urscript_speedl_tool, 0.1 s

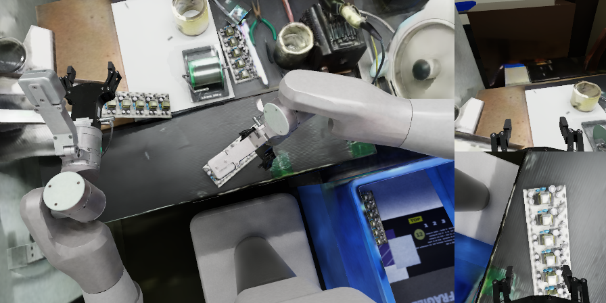R 62 714 105, -19 97 -15, -57 2 82, 70. L -267 537 236, -12 29 95, 99 1 12, 70. Camera 773, 0 99 15, 100 0 0

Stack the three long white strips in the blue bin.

speedl(in_tool([0.025, 0.032, 0.005, 0.01, -0.04, -0.12]), a=5) # right
rq_move(0) # right
speedl(in_tool([0.000, 0.000, 0.000, 0.00, 0.00, 0.00]), a=5) # left
rq_move(0) # left
